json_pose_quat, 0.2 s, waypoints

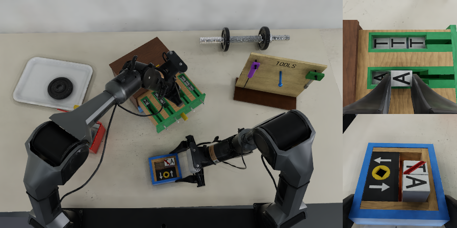R 162 -31 20, -14 81 -57, 99 16 0, 88. L 397 -29 129, 28 -41 -87, -83 -56 0, 22. Camera -1 -4 865, 38 -2 -92, -3 -100 1
{"right": {"position": [0.162, -0.031, 0.020], "rotation": [0.354, -0.573, -0.676, -0.299], "gripper": 0.088}, "left": {"position": [0.397, -0.029, 0.129], "rotation": [0.121, 0.852, -0.455, 0.228], "gripper": 0.022}}

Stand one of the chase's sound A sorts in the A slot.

{"right": {"position": [0.162, -0.038, 0.010], "rotation": [0.339, -0.578, -0.685, -0.286], "gripper": 0.076}, "left": {"position": [0.400, -0.028, 0.127], "rotation": [0.123, 0.852, -0.453, 0.233], "gripper": 0.012}}
